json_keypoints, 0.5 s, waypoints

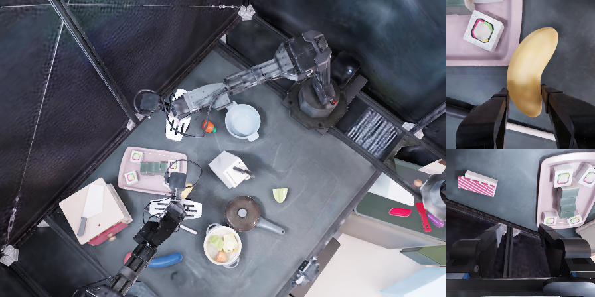R 270 -49 171, 32 19 -93, -49 87 1, 46. L 113 109 63, 25 -31 -92, -80 -60 -1, 30. Camera -121 151 1301, 19 -21 -96, -75 -66 -1
{"right": {"points": [231.7, -71.4, 282.5, 285.7, -77.8, 170.6, 253.4, -20.4, 171.1]}, "left": {"points": [83.4, 146.2, 173.5, 93.0, 94.4, 62.9, 132.7, 124.4, 63.5]}}

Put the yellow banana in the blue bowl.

{"right": {"points": [231.4, -71.3, 282.4, 285.7, -77.9, 170.5, 253.1, -20.1, 171.0]}, "left": {"points": [208.3, 176.0, 218.0, 204.5, 133.2, 104.9, 234.0, 141.6, 104.9]}}
